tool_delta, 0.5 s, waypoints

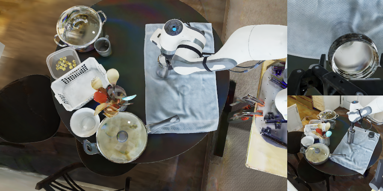R 120 1178 432, 3 100 1, 18 0 -98, 89. Camera 1383, 0 98 20, 100 0 0

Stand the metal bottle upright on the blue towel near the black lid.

R495501502500497500499
